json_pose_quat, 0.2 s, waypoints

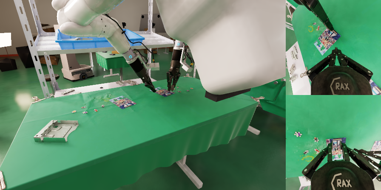R 346 -188 37, -6 19 -98, -20 96 20, 28. L 373 -79 37, -1 -57 -82, -82 47 -32, 0. Camera -345 385 381, 81 -43 -40, -47 -88 0
{"right": {"position": [0.346, -0.188, 0.037], "rotation": [0.022, 0.102, -0.990, -0.097], "gripper": 0.028}, "left": {"position": [0.373, -0.079, 0.037], "rotation": [0.145, 0.441, -0.845, 0.264], "gripper": 0.000}}

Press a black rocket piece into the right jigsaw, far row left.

{"right": {"position": [0.349, -0.219, 0.035], "rotation": [0.017, 0.160, -0.985, -0.058], "gripper": 0.030}, "left": {"position": [0.362, -0.105, 0.033], "rotation": [0.154, 0.396, -0.854, 0.302]}}
